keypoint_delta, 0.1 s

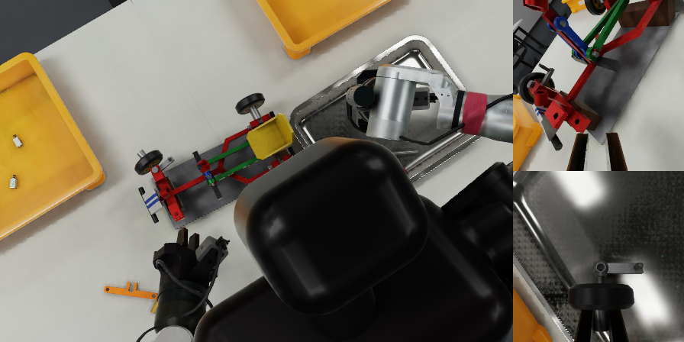R 224 1237 370, 1 96 29, 4 29 -96, 14. L -128 1201 91, 1 53 85, 76 54 -35, 16. Camera 1285, 0 98 18, 100 0 0

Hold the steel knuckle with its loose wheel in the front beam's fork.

R499500500501496513501503488 L500500500497498501504503498
